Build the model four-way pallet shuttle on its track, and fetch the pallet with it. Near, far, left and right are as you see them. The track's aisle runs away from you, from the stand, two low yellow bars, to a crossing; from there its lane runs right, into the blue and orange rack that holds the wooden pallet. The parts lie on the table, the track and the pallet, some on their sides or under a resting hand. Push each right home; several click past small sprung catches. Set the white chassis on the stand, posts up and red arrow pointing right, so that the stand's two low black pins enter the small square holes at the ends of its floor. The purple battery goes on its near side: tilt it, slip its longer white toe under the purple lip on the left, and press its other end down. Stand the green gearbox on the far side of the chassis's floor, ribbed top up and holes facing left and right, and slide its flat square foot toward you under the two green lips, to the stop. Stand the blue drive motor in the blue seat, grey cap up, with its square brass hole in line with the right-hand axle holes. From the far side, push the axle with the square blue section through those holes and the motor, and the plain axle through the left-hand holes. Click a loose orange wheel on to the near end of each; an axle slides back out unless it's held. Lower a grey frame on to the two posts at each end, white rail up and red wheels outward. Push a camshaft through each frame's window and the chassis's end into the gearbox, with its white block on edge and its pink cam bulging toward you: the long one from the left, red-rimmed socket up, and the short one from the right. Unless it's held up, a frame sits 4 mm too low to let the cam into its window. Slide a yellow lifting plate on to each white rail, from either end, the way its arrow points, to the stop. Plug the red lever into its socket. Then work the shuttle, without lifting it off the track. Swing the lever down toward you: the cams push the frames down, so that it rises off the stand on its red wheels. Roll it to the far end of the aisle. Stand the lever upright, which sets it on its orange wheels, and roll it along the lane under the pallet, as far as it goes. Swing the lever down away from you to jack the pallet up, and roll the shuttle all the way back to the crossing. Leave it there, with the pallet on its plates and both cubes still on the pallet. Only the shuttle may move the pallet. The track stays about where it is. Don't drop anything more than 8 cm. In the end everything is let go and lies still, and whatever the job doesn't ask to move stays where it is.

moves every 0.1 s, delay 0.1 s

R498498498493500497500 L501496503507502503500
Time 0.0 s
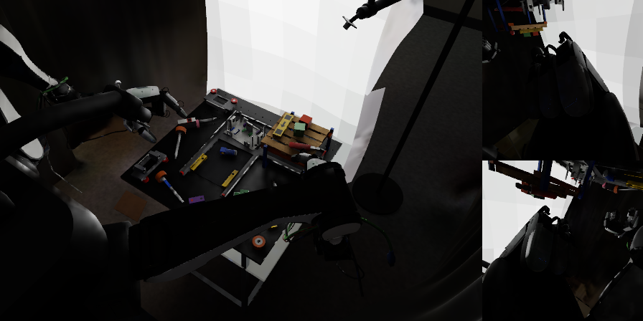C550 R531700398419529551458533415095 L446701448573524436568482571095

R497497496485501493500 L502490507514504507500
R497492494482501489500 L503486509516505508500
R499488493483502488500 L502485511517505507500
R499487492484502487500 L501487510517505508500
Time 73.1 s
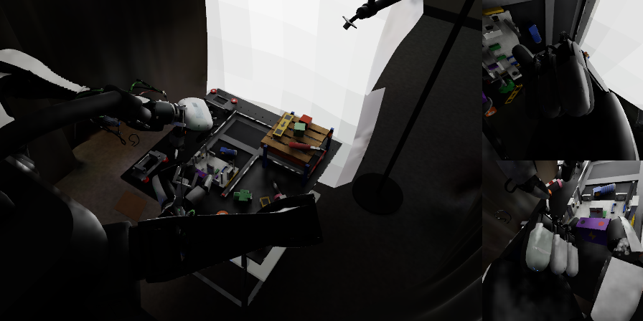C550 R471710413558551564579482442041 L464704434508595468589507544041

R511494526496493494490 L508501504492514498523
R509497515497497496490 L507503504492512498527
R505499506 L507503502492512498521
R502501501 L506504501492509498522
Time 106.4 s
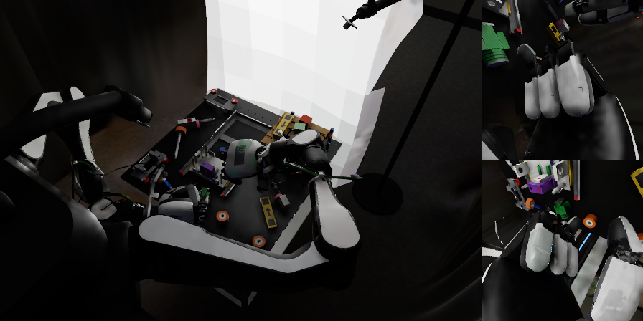C550 R505704398491597476594500466042 L467716397523578558594498465052

hold
hold
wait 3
L503505500501499500486
L505511499501499500486
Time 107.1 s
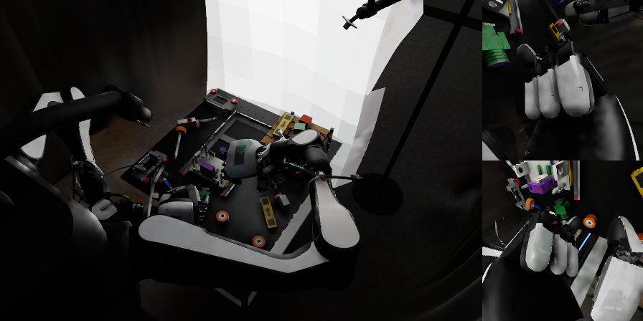C550 R505704398491597476594500466042 L467717398523577559594498466048

L506514497501500500491
L506514497
L504509498
L503508500
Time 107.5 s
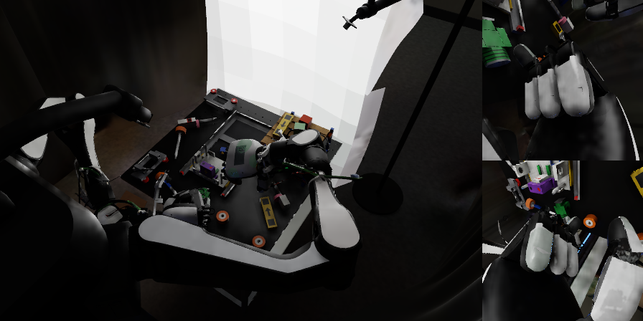C550 R505704398491597476594500466042 L469721398522576561594499466039

L502507501
L502508502
L502505502
L501506502
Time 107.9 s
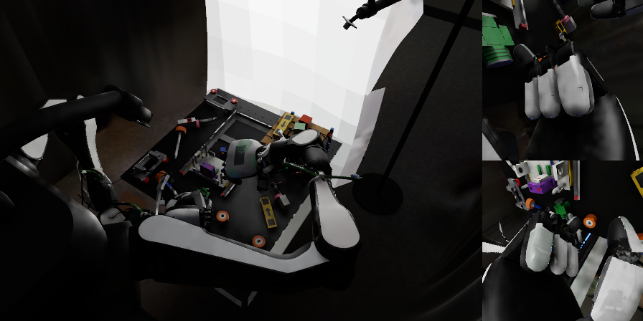C550 R505704398491597476594500466042 L470724398522576561594499466039

L501506501
L501507501
L501505500500500501463
L500502500500500501463
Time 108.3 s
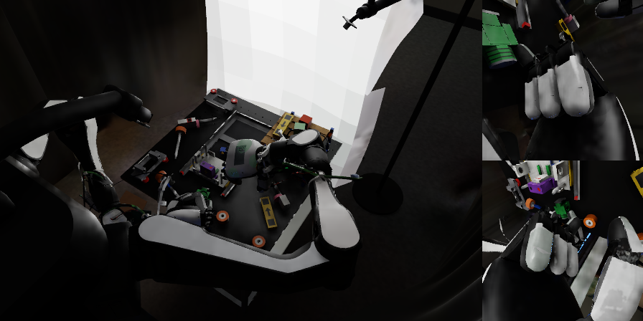C550 R505704398491597476594500466042 L470726399523576561594499466026

L500501499499500500477
L500501500499500500478
L500500500500500500478
L500501500500500500478
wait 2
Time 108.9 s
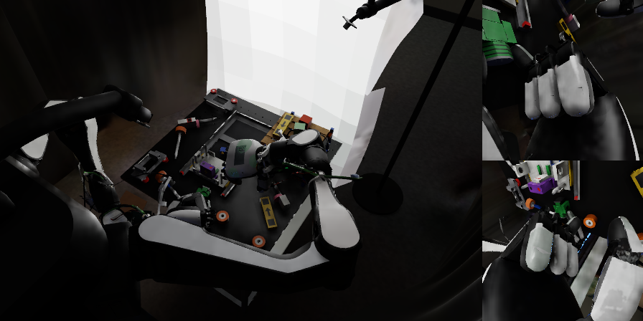C550 R505704398491597476594500466042 L470726399523576561594499466025

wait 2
L500488500
L500475500
L500479500
L501487500
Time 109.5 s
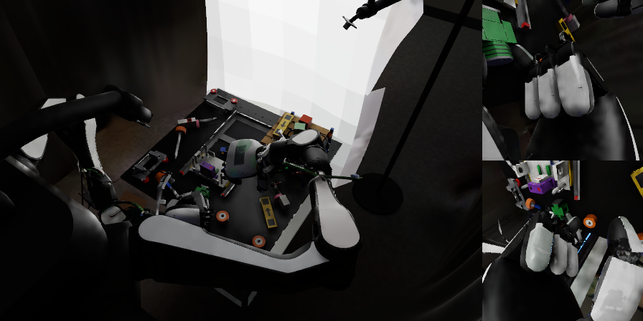C550 R505704398491597476594500466042 L470721398522577560594500466025

L500496500
L500497501
L500497500
L500497500
L501497500
L501497500
L501497500
L500497500
L500497500
L500497500
L501497500
L501497499
L500498500
L500498500
L501498499
L501497500
L500498500
hold
L500498500
L501497500
L501498500
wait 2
R499505505506498497519 L495485503496500502490
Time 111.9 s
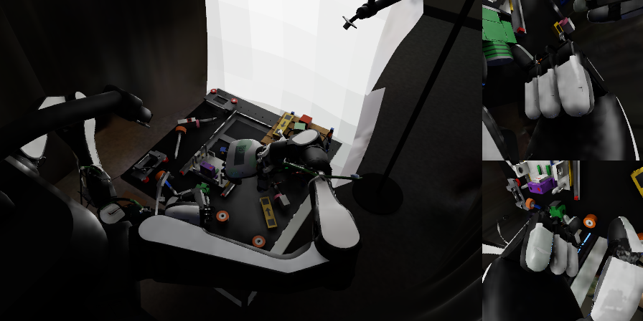C550 R505704398491597476594500466042 L470721399522577560594500466025

R499510510511497495519 L490471507492500504490
R498512508509498495515 L491467510492500503490
R499513507509499495524 L490466514492500504490
R499513510511498494522 L488466515489501506490
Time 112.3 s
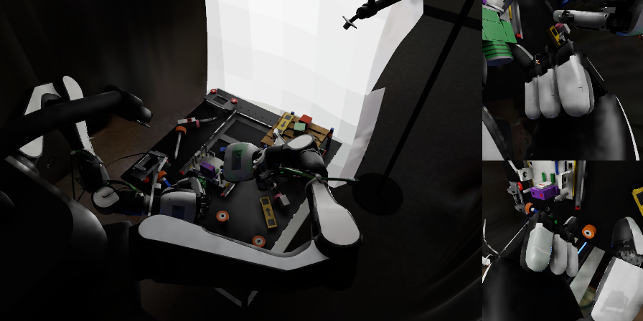C550 R504707402499600492596499471059 L467711400517585549594501466025

R499512507509499495516 L489468514491501505490
R499513509510498494518 L490467518492500506490
R498516511513497493515 L489468519488500508490
R498519512514497492511 L492470517489500505490
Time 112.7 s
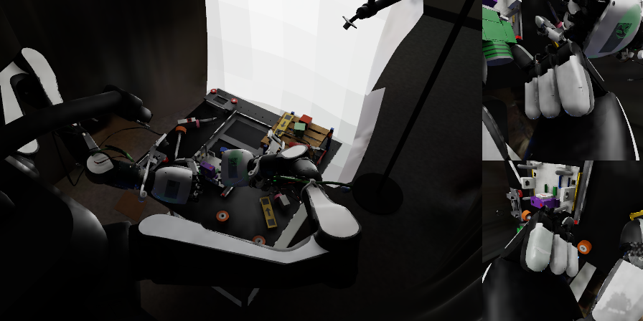C550 R505711407508599511596494474076 L464700404509593534592505462025

R496520512514497493507 L493477516491498503490
R496513506507499496505 L494485512492499504490
R497508500500501500505 L496489507491499503490
R498502500 L498491505491498502490
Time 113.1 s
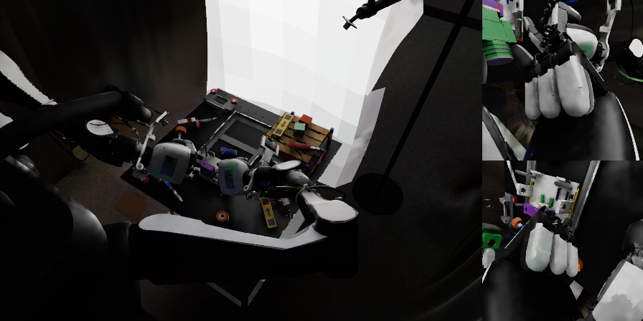C550 R504716410514596523597491476079 L462693408504596526592507461025

L498492506492498502490
L498493505491498502490
L499494505491498502490
L499493506491498503490
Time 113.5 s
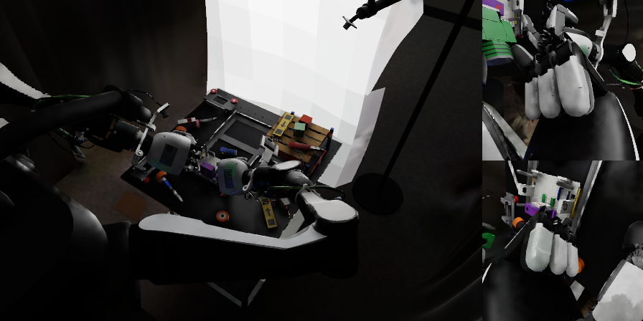C550 R504716410514596523597492476079 L461690411501598519591507460025

L499493507490498503490
L500492509488498504490
L501491511486499506490
L504491515484499507490
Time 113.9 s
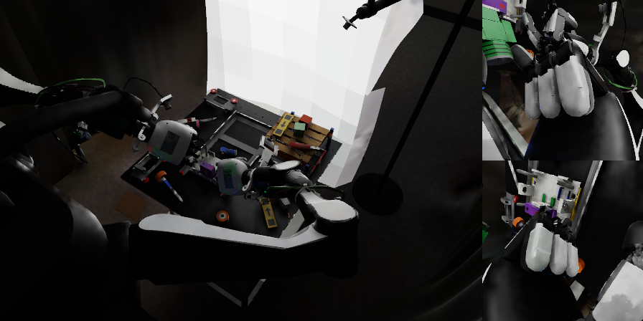C550 R503716410514596523597492476079 L461687414493600507591509459025

L506493515482499508490
L509497516481500509490
L512500516481501509490
L515505517481501508490
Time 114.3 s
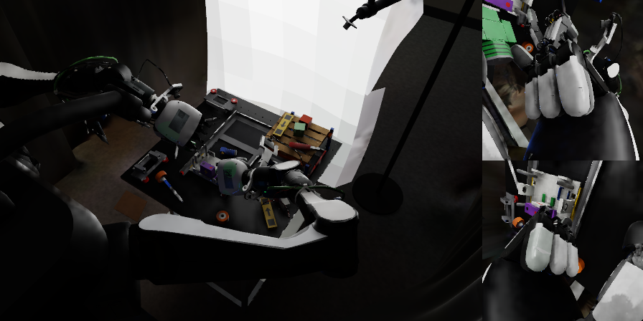C550 R503716410514596523597492476080 L463686420481597483589510456025

L517510516481501508490
L519516515481500509490
L520520514481500510490
L524524513482501510490
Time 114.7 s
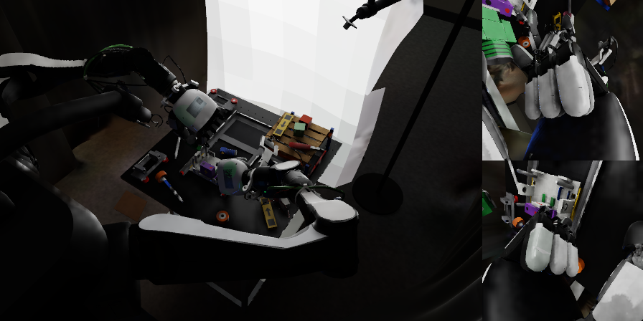C550 R503716410514596523597492476080 L469692426470587461588509453025

L526527513482501509490
L519519507488501506490
L517516504490500505490
L516516502490501504490
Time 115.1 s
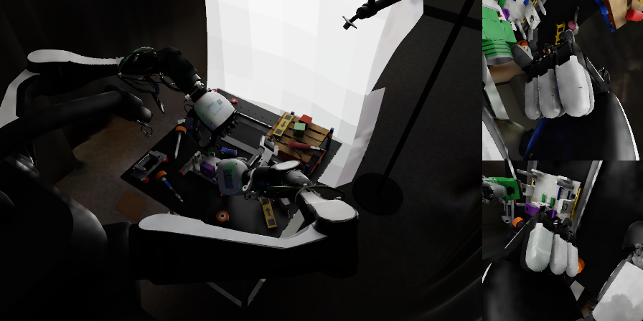C550 R503716410514596523597492476080 L475700430461576447586509450025

L517517504491500504490
L512513503494500503490
L510510501495500502490
L509508500495500502490
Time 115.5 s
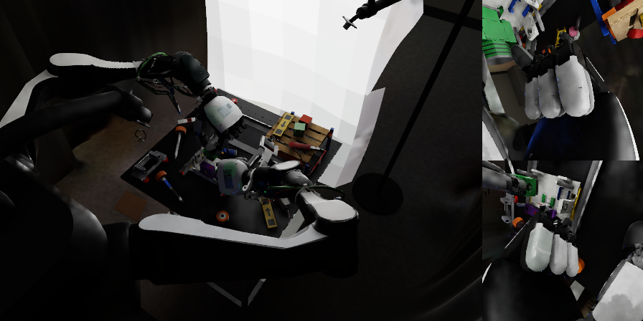C550 R503716410514596523597492476080 L479706432458569441586509449025

L508507500496500501490
L508506500497500501490
L507505499497500501490
L507505500
